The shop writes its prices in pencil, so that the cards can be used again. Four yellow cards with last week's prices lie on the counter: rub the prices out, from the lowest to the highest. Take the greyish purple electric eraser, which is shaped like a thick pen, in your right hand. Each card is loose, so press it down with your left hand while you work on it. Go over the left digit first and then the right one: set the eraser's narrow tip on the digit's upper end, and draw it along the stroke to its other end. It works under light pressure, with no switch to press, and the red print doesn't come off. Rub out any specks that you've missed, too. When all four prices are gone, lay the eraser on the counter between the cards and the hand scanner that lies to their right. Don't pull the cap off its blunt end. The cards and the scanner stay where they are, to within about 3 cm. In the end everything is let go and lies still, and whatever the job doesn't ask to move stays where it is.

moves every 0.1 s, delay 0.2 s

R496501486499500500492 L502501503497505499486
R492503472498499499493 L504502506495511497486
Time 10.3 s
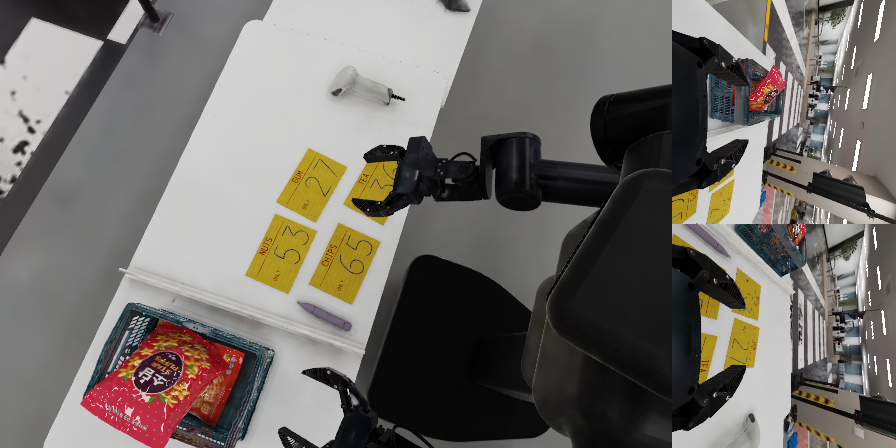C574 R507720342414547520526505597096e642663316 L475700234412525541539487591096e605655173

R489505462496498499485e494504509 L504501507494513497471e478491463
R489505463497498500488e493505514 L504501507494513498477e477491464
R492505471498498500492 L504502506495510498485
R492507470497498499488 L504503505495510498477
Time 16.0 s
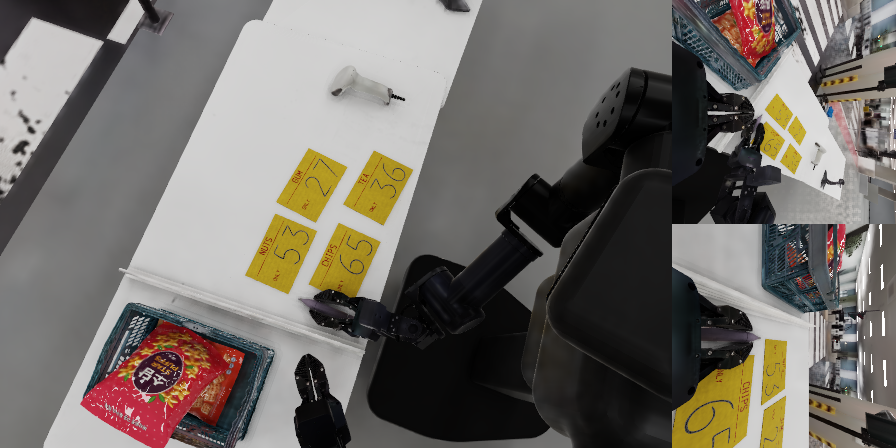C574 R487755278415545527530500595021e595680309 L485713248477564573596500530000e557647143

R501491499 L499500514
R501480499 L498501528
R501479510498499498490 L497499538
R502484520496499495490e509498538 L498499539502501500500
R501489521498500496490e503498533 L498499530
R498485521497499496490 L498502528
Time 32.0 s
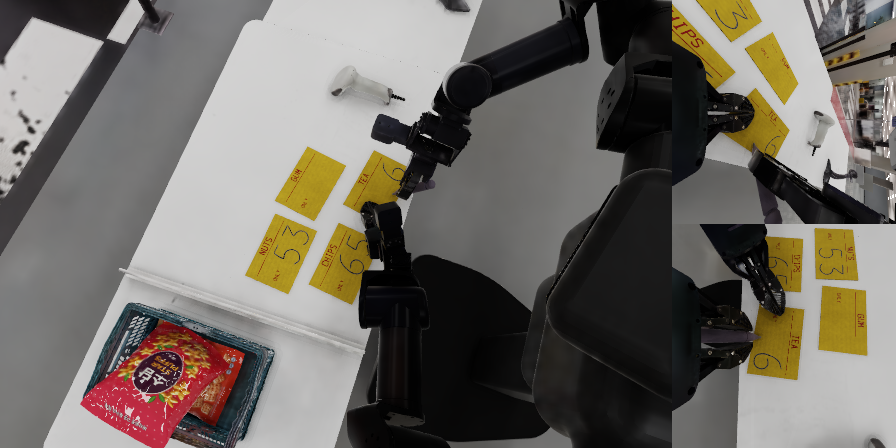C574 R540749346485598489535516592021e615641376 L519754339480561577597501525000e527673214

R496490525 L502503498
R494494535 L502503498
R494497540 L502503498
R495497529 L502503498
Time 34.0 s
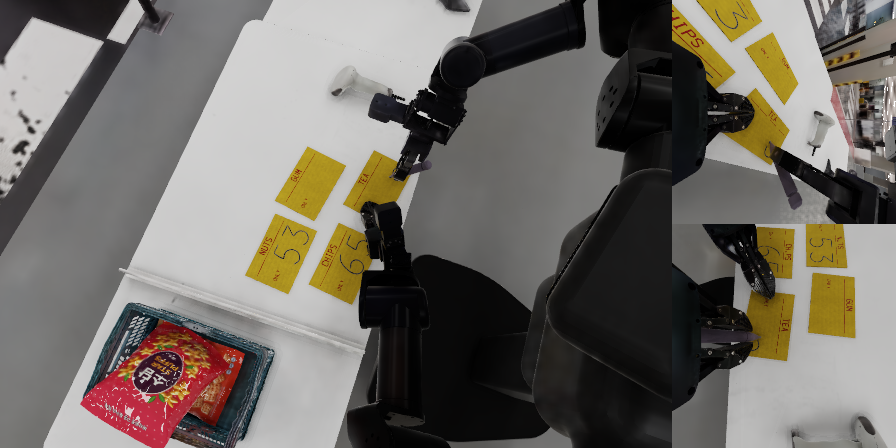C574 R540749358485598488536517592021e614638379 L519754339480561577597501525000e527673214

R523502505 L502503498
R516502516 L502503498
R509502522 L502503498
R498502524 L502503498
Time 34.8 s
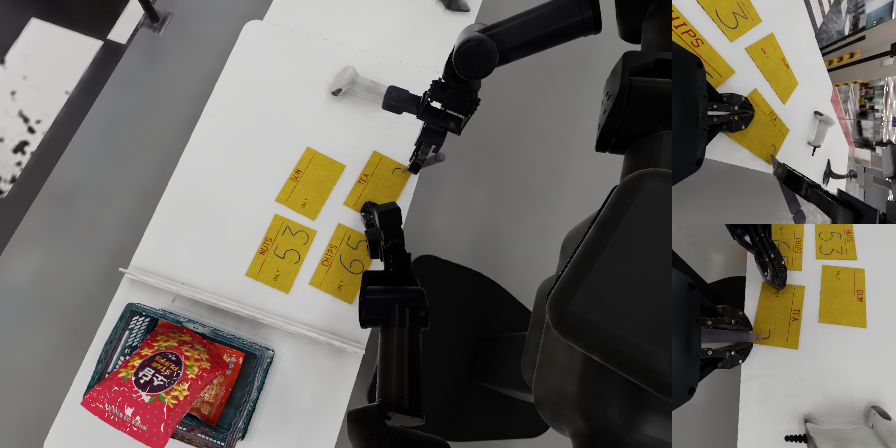C574 R548749363486598485535519592021e617632380 L519754339480561577597501525000e527673214

R491502480 L502503498
R500495481 L502503498
R505488487 L502503498
R516481493 L499493503
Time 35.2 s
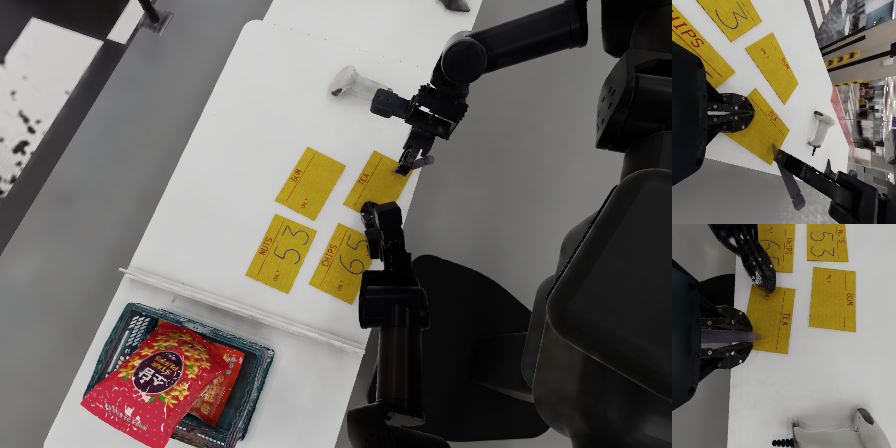C574 R541749360486598488535517592020e615637379 L519754339480561577597501525000e527673215

R526477487 L496483508
R522487488 L495484508
R509497493e503495501 L493487508503500501500
Re502505498 L496494504
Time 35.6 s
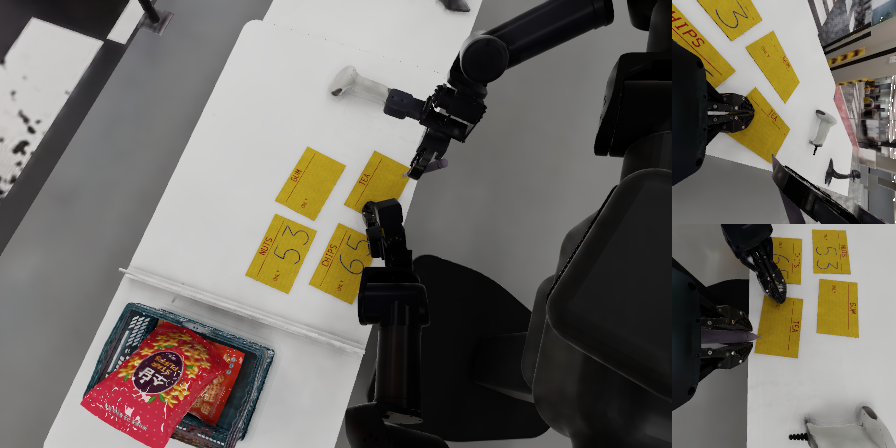C574 R548741356485598488536517592020e618627382 L519752339481563575597500524000e526673215

L496495503
L496495503
L497495503
L497496502
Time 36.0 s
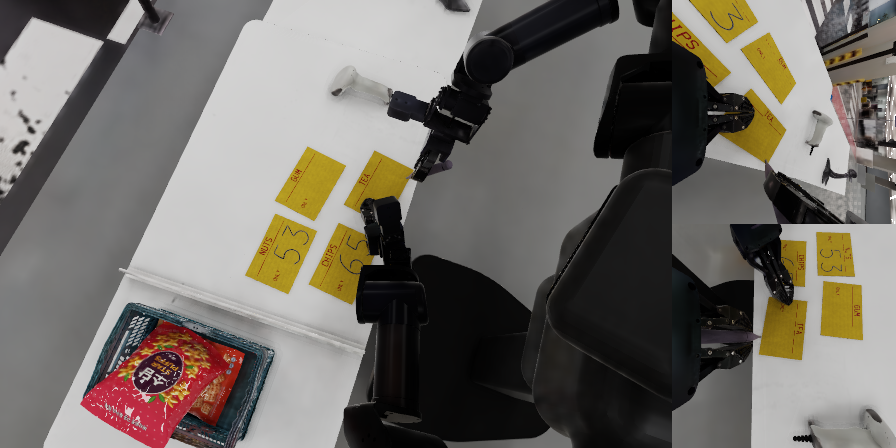C574 R549741355486598487535517592020e619625382 L518751340481562576597500524000e526672215

L498497502
L499497501
L500498501
hold
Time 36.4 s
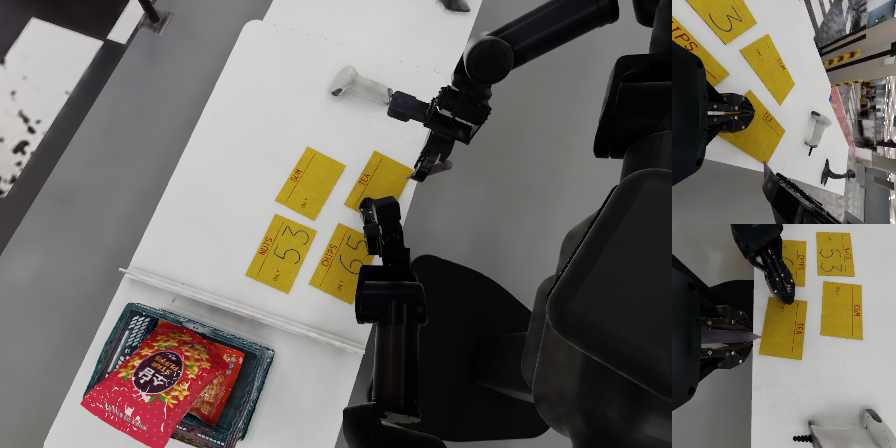C574 R549741355485598487535517592020e619625382 L518750340481562576597500524000e526672215

hold
hold
R487500494 L488499490499498499500
R474500487 L476498481499497499500
R476498487 L480498486
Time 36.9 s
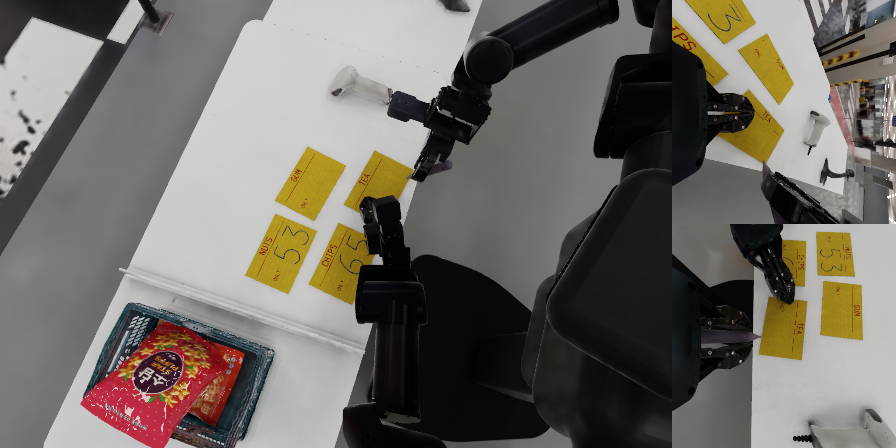C574 R549741355486598488535517592020e618627382 L517750340481562576597500525000e525672214

R475497489 L485497488499498500500
R471499487 L484497484499497499500
R465498482 L475498480499497500500
R465498484 L476498481499497500500
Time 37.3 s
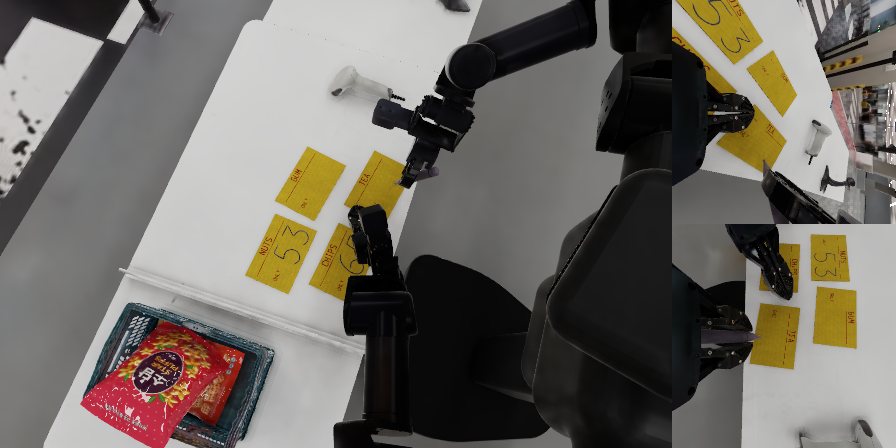C574 R540742350486598488536516592020e615638378 L509749334478563575596499528000e522671209

R465499483 L477498481499497499500
R466499483 L478499480499497499500
R466499484 L477499480499497500500
R465500483 L477499481498497499500
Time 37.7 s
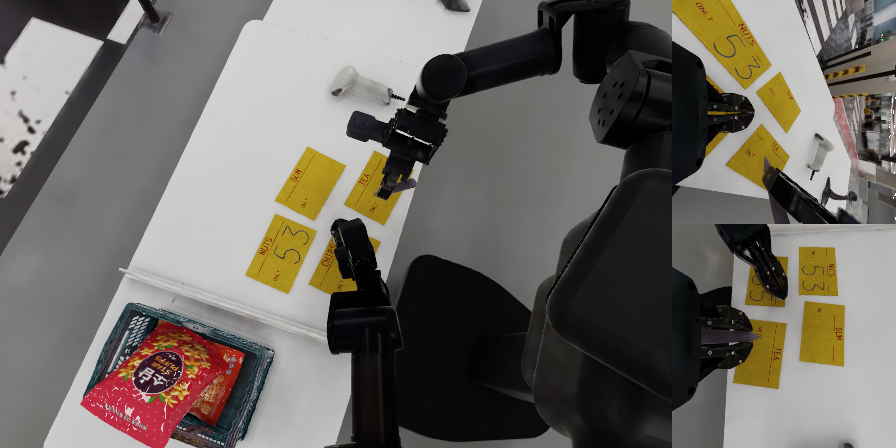C574 R527742343486598488536517592020e606650373 L499749325475564573594499533000e519669202

R466500482 L477499481498497499500
R467500483 L476499481499497500500e500498487
R467500484 L477502480499497500500e501499487
R467500484 L479503480499496499500
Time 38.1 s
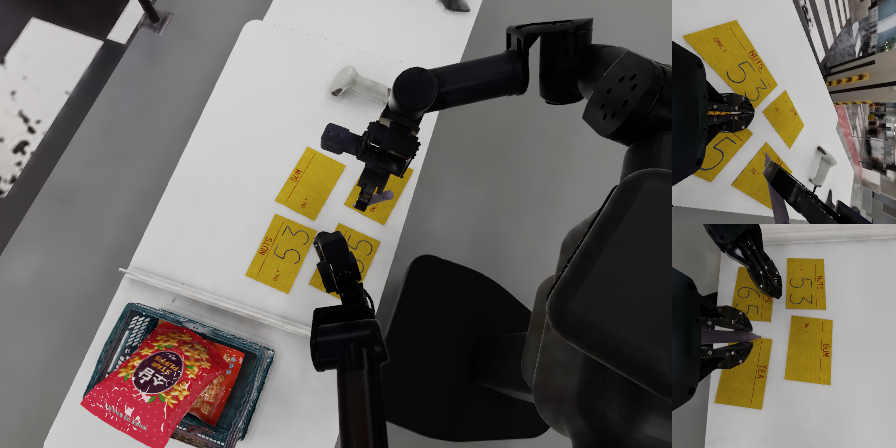C574 R514742337486598488536517592020e595657368 L489749317472566570593500537000e516667197

R467500484 L479503480499496499500
R467501484 L477503479499497499500
R467501484 L477503479498497499500
R467501485 L475503479498496499500
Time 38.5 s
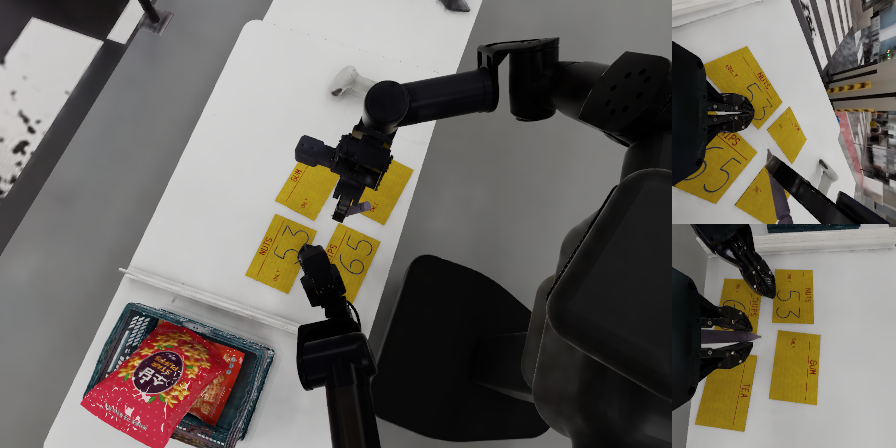C574 R501743330486598487536517592020e583661362 L480749309469567568591500541000e516666192

R467502485 L476504480499497499500
R468502485 L475505479499497500500
R468502484 L478504482499497500500
R466502484 L483504485499497499500
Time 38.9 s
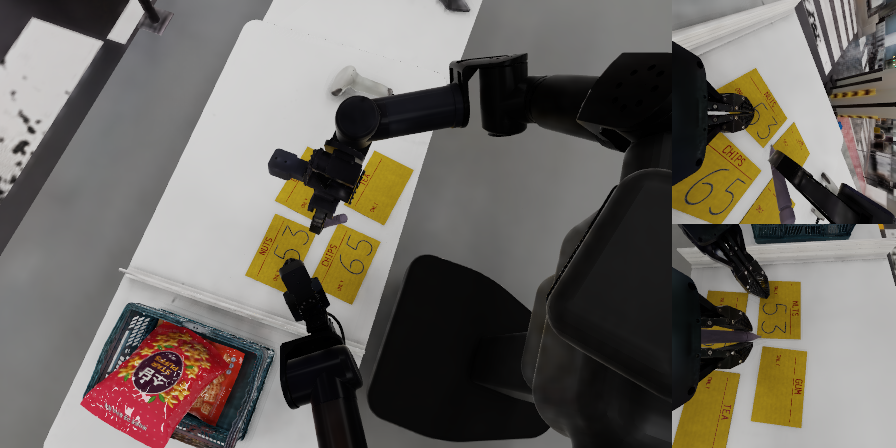C574 R490744324486598487536517592020e572663356 L472750302468568566589499545000e514664189

R467501484 L484504486499497499500
R470501487 L490506492
R472502489 L496508497
R484505494 L500509499
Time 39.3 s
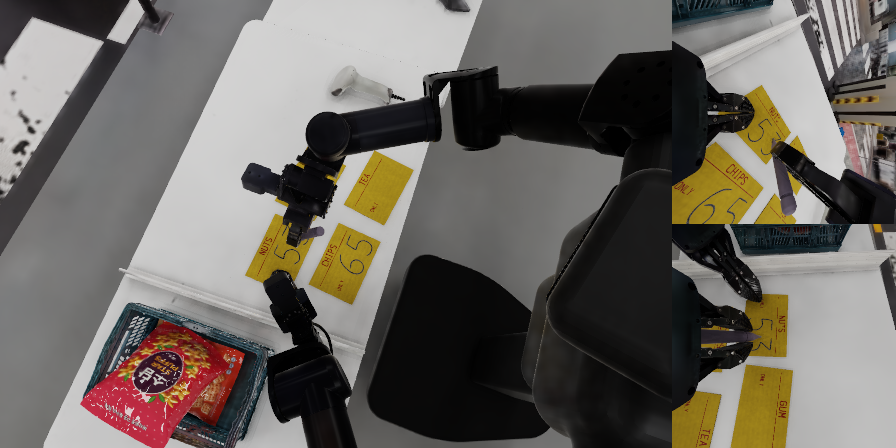C574 R476746316486598487536517592020e557661348 L463752295465569563587499549000e513663187

R494508499 L501510498e506506504
R500510503 L502507498e506505502
R499507500 L503505498
R495503492 L503505498
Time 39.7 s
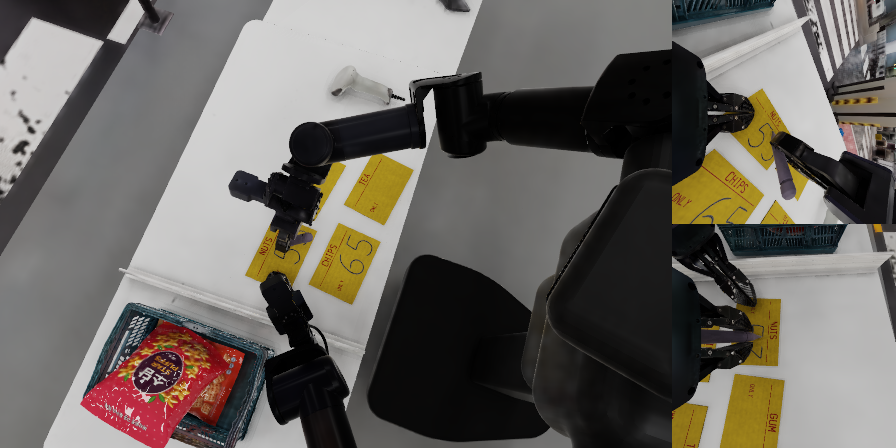C574 R471749314486598487535517592020e551658343 L461754295465569564587500549000e514664188

R493502486 L503505498
R493502482 L503505498
R494502482 L503505498
R506502487e501501501 L504505498
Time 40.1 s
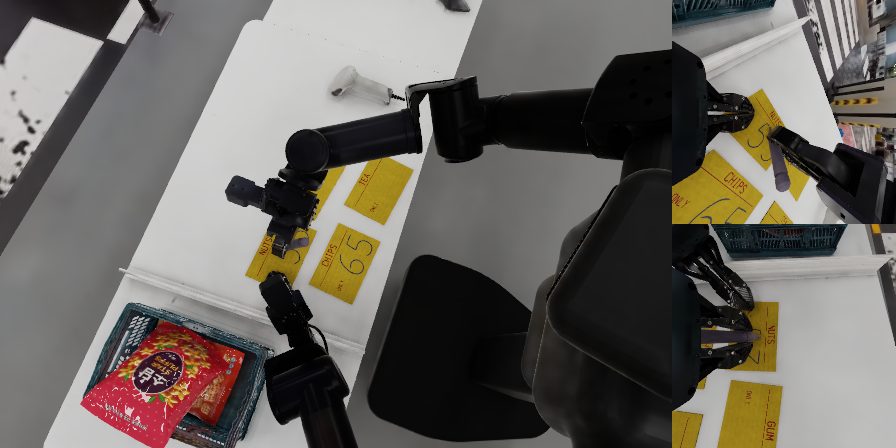C574 R468749311485598487536517592020e549658341 L461754295465569564587499549000e515664188

R517502491e514507509 L504504498
R521503496 L504505498
R518502491 L504505498
R514502504 L504505498
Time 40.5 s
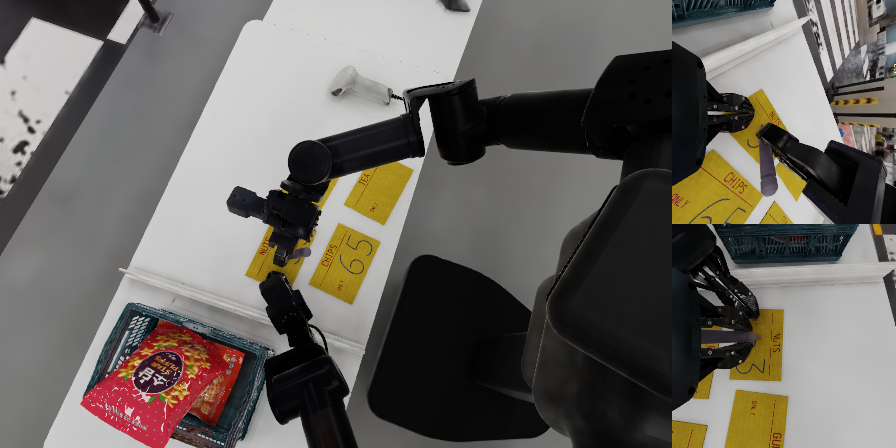C574 R470749306485598487535517592020e550659341 L461754295465568564587500549000e515664188

R510502521 L504504498
R514502524 L504504498
R520502517 L503504498
R524502500 L503504498
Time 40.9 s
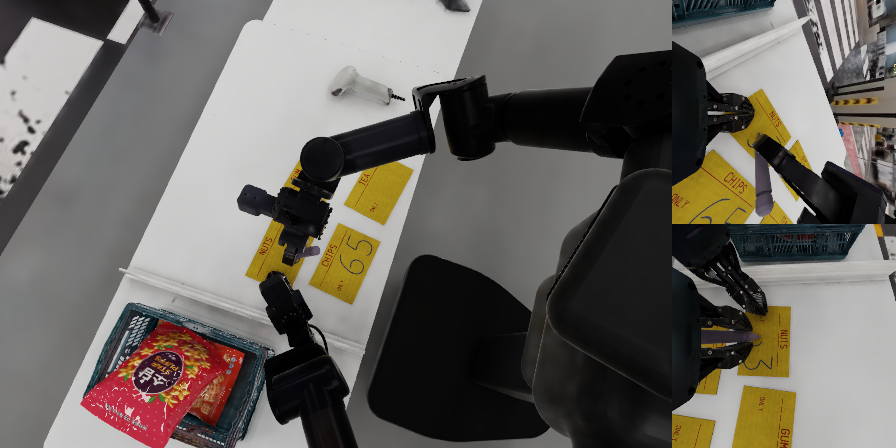C574 R475749308485598487535518592020e556662344 L461754295465569564587500549000e515664188

R523502492 L504504498
R515502482 L503504498
R507502477 L503504498
R496502477 L504504498
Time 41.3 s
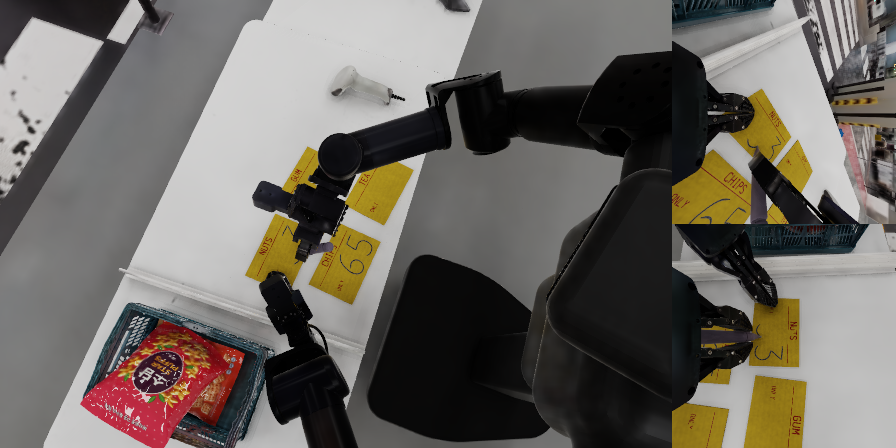C574 R482749309485598488536517592020e562664347 L461754295465569564587500549000e515664188

R487502481 L503504498
R488496496 L504504498
R494489507 L504504498
R491489523 L503504498
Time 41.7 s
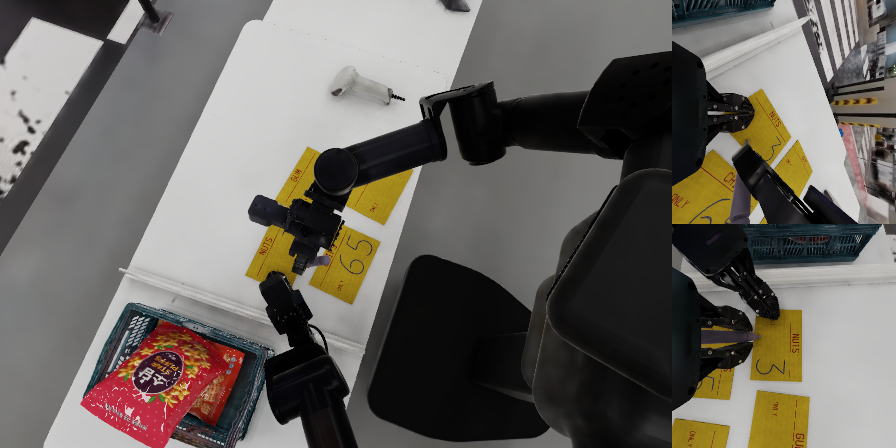C574 R480749301485598487535517592020e560665344 L461754295464569564587500549000e515664188

R485491533 L503504498
R486495532e487484513 L504504498
R487499530 L503504498
R487503531 L503504498
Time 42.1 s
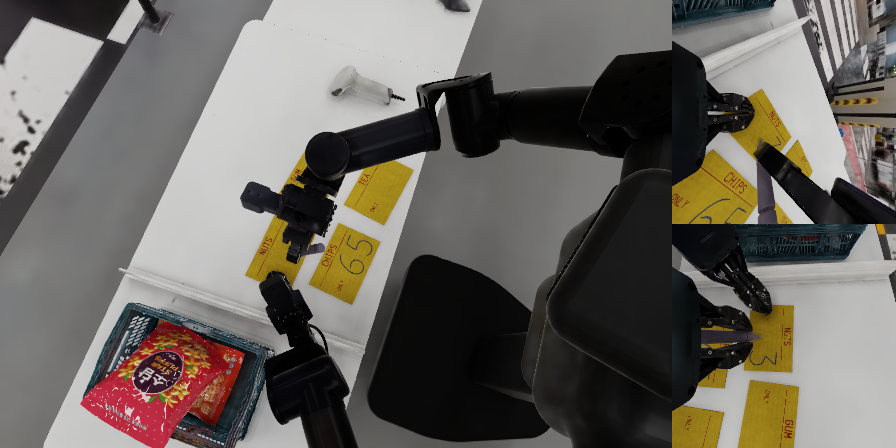C574 R477746309486598487535517592020e557661346 L461754295464569564587500549000e515664188

R491506525 L503504498
R495506514 L503504498
R499506503 L503504498
R499505500 L503504498
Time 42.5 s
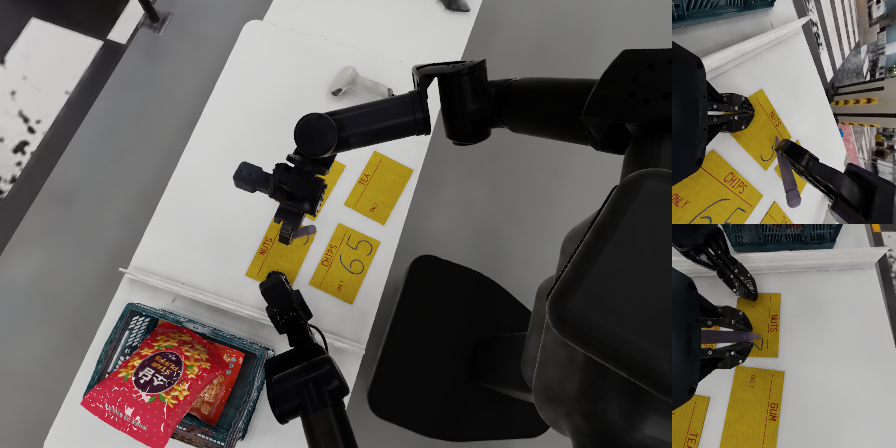C574 R472748319485598487536517592020e553657349 L461754295464569564587500549000e515664188

R502503508 L503504498
R507502517 L503504498
R510502524 L503504498
R510502524 L503504498
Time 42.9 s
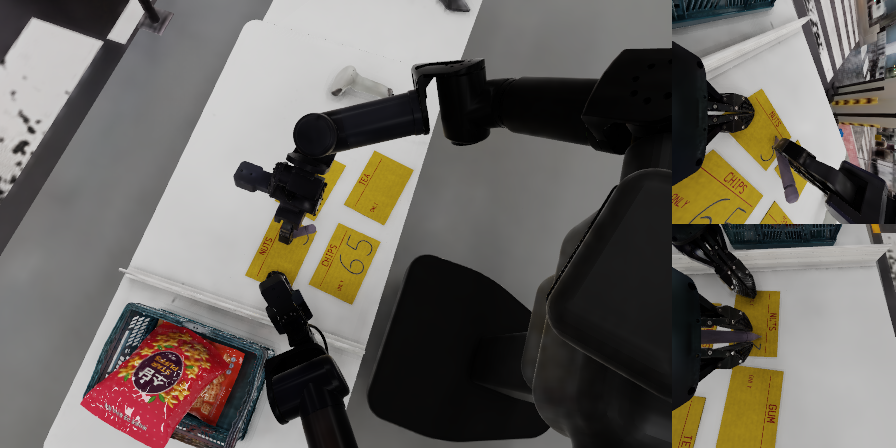C574 R472749320485598486535518592020e552656349 L461754295464569564587500549000e515664188

R511502505 L503504498
R513502487 L503504498
R514502475 L503504498
R514502476 L503504498
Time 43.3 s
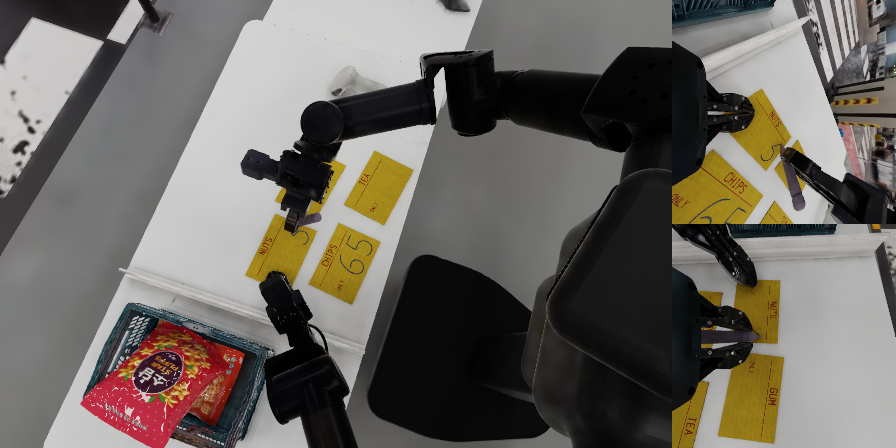C574 R476749325485598488536517592020e556656353 L461754295464569564587500549000e515664188

R515502496 L503504498
R516502513 L503504498
R519502517 L503504498
R522502509 L503504498
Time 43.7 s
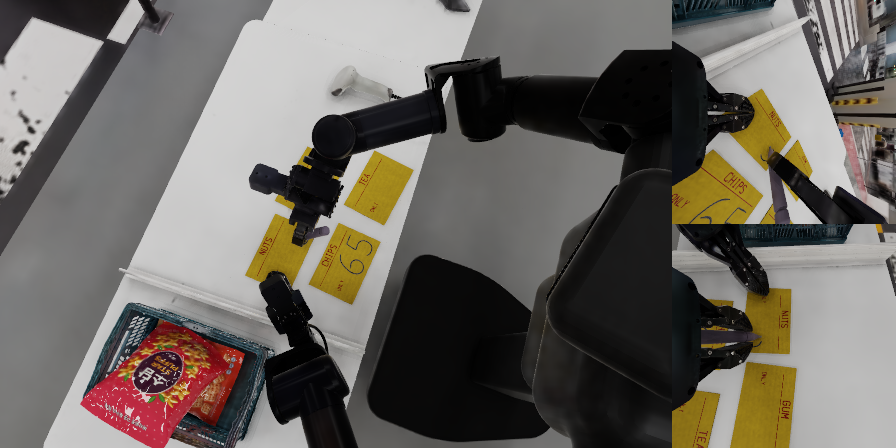C574 R480749319485598487535518592020e561660353 L461754295464569564587500549000e515664188

R520502495 L503504498
R517502487 L503504498
R510502480 L503504498
R504502479 L503504498
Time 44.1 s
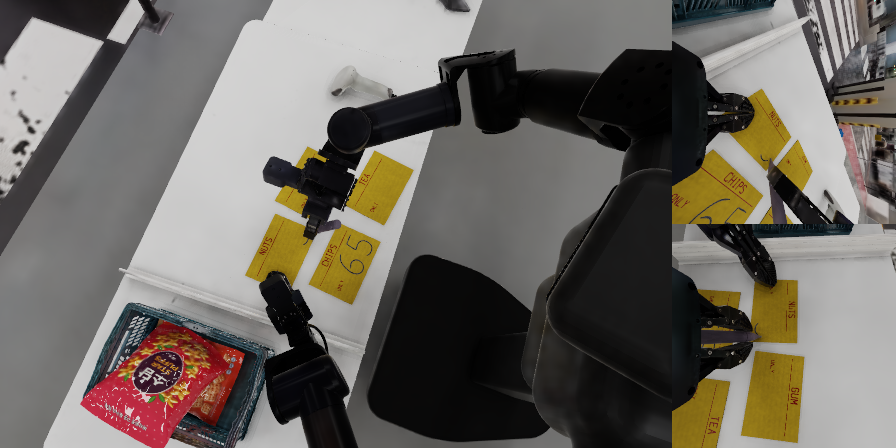C574 R486749322485598488536517592021e567660356 L461754295464569564587500549000e515664188

R495502479 L503504498
R489502482 L503504498
R493495491 L503504498
R500489497 L503504498
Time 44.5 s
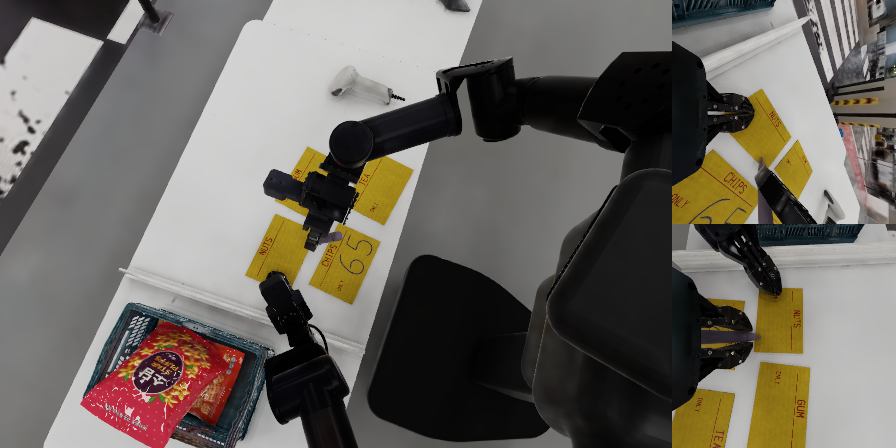C574 R486749315485598487536517592021e567663353 L461754295464569564587500549000e515664188

R501490500 L503504498
R506486498 L500494502
R512480496 L497484507
R507485497e509504501 L496485508
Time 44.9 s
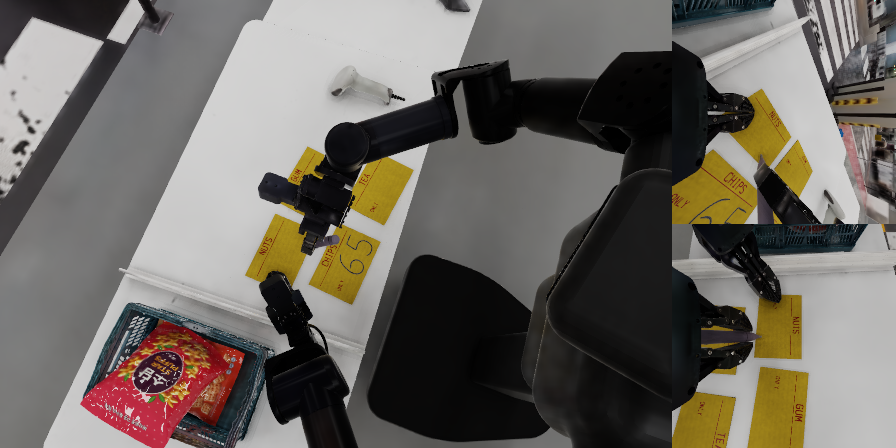C574 R486746313486598488535517592021e566663352 L461754295465569563587499549000e514664188

R501495499e503503498 L494488507
L497495503
L498496502
L498496502
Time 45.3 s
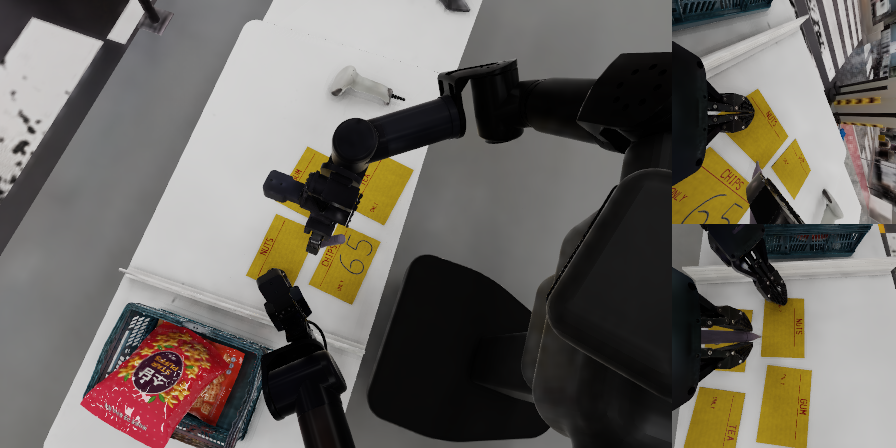C574 R488742312486598487536517592021e569664353 L461751296465570563587499549000e513663188

L498496503
L498497502
L498497501
L499498501
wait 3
